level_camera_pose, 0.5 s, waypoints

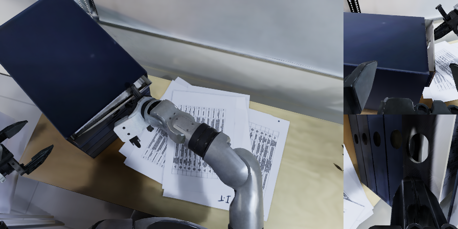R -114 733 266, -57 72 40, -49 -69 54, 0. L -302 642 160, 64 26 72, 75 -1 -66, 81. Camera 957, 0 95 31, 100 0 0
R471683317443572540451431554000 L425661290564526572575499434081

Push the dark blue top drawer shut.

R470683319442571540451431553000
